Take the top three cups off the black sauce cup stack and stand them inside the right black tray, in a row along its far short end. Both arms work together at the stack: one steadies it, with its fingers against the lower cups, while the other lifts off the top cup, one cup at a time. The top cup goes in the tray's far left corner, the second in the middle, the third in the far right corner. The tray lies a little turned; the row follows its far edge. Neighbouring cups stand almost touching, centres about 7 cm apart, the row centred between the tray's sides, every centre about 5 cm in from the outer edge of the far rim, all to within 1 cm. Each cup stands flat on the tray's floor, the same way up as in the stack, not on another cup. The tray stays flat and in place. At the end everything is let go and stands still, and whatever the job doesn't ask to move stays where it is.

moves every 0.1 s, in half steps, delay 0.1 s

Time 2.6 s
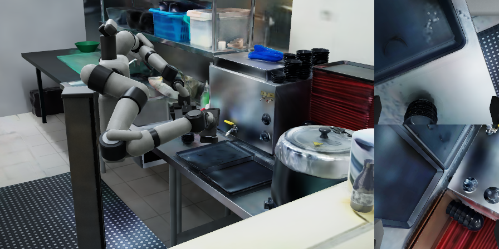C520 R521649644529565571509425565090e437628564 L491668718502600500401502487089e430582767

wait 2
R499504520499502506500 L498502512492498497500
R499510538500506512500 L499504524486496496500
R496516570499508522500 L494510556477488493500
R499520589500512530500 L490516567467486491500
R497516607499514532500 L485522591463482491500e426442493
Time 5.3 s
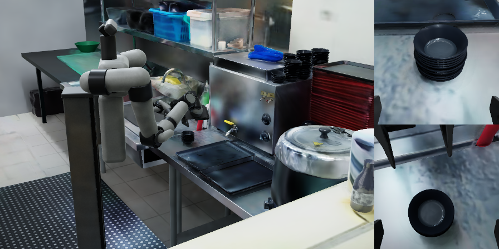C520 R498673751480564574596499528090e460651641 L486693776547534419413500450089e424621766

R496508499
R496506499
R496508499
R498506500
R498504500
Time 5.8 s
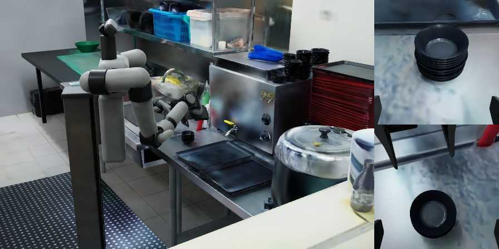C520 R498674751479564574596500528090e460652642 L486693776547534419414500450089e424621766

hold
hold
R495514507 L504510486
R492526513 L510520473
R487544520 L521536451
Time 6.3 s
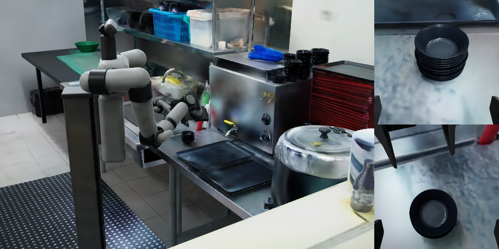C520 R498676752479565573596501527090e459652642 L486694775547535419414500449089e424621766

R486548528 L530546430
R486544526502498498495 L537534426
R491536521502500498495 L538522431
R496526516 L533508450
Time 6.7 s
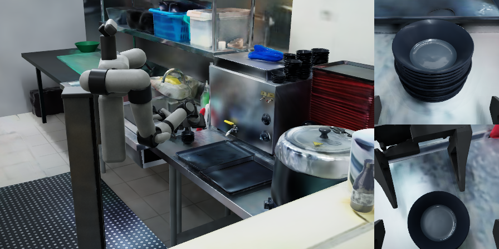C520 R494686756478564574596501527084e457652645 L491703762547535419414499450089e426624764

R496522512 L529502464
R501516508 L518502476500500500495
R503514507 L513502480500500500495
R503510505 L508500487500500500492
